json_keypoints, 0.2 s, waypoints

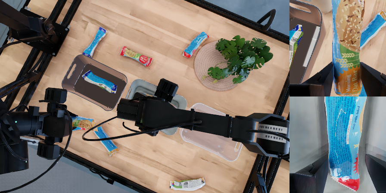R -60 -20 27, 26 -4 -96, 96 0 26, 43. L -225 207 126, 19 -42 -88, -95 -30 -6, 31. Camera -120 17 697, 9 4 -99, 41 -91 0
{"right": {"points": [-91.8, -15.2, 142.9, -90.5, -20.1, 19.0, -29.5, -20.1, 35.7]}, "left": {"points": [-248.6, 257.7, 232.4, -249.5, 199.2, 124.6, -201.4, 214.3, 127.8]}}

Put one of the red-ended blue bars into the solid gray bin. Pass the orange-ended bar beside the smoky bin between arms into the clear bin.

{"right": {"points": [-93.7, -15.0, 150.3, -92.7, -19.6, 26.2, -31.3, -19.6, 43.1]}, "left": {"points": [-246.0, 251.1, 230.7, -232.8, 186.3, 130.1, -213.6, 191.9, 131.0]}}
